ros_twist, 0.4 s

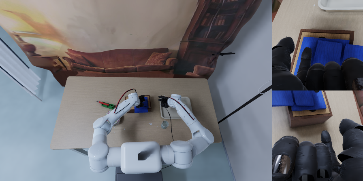R 511 -204 177, 82 51 -24, 20 13 97, 33, tips 5 -129 190, 5 -169 193, -6 -135 119, 4 -134 105, 26 -135 103. L 548 -70 134, 80 -54 -24, -20 13 -97, 31, tips 13 133 192, 18 174 190, -2 143 106, 14 142 90, 39 133 86. Camera -103 27 1410, 50 -2 -87, -4 -100 0

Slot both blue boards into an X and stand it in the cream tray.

right_twist: {linear: {x: 0.000, y: 0.000, z: 0.000}, angular: {x: 0.00, y: 0.00, z: 0.00}}
right_gripper: {position: 0.035}
right_thumb: {thumb_x: 0.000, thumb_y: 0.000, thumb_z: 0.000}
right_index: {index_x: 0.000, index_y: 0.000, index_z: 0.000}
right_middle: {middle_x: 0.000, middle_y: 0.000, middle_z: 0.000}
right_ring: {ring_x: 0.000, ring_y: 0.000, ring_z: 0.000}
right_little: {little_x: 0.000, little_y: 0.000, little_z: 0.000}
left_twist: {linear: {x: -0.125, y: 0.042, z: 0.010}, angular: {x: -0.13, y: -0.19, z: 0.12}}
left_gripper: {position: 0.034}
left_thumb: {thumb_x: 0.000, thumb_y: 0.000, thumb_z: 0.000}
left_index: {index_x: 0.000, index_y: 0.000, index_z: 0.000}
left_middle: {middle_x: 0.000, middle_y: 0.000, middle_z: 0.000}
left_ring: {ring_x: 0.000, ring_y: 0.000, ring_z: 0.000}
left_little: {little_x: 0.000, little_y: 0.000, little_z: 0.000}
